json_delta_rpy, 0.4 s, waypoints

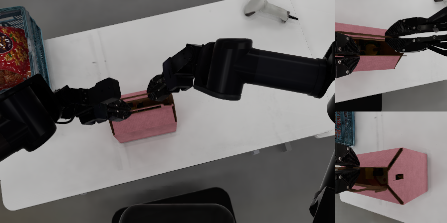R 436 -38 242, 2 54 -84, -100 4 0, 2. L 400 52 245, -2 -55 -84, -100 3 0, 3. Camera 140 -7 1170, 24 -6 -97, -25 -97 0

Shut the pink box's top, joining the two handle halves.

{"right": {"position": {"x": -1.3, "y": -0.6, "z": -0.5}, "rotation": {"roll": 0.0, "pitch": 0.1, "yaw": 0.1}, "grip": 0.00}, "left": {"position": {"x": 2.2, "y": -0.2, "z": -2.1}, "rotation": {"roll": 0.0, "pitch": 0.0, "yaw": 0.1}, "grip": 0.00}}
